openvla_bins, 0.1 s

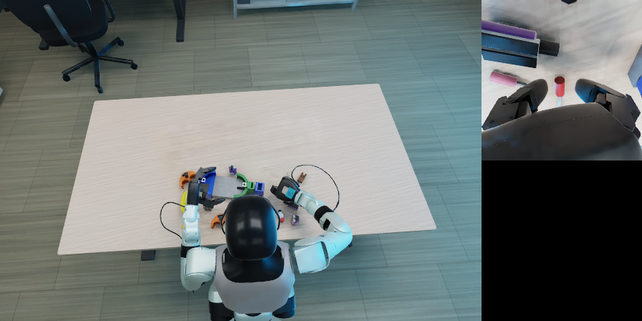R 184 127 1152, 13 2 99, -97 -19 13, 31, tips -11 62 127, -11 102 125, -47 42 56. L -76 81 959, 94 -28 19, -30 -95 7, 94, tips 19 25 124, 20 135 130, 46 40 54. Camera 1105, -2 -47 -88

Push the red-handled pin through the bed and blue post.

128 128 128 128 128 128 76 128 128 128 128 128 128 128 128 128 128 128 128 128 128 128 255 128 128 128 128 128 128 128 128 128
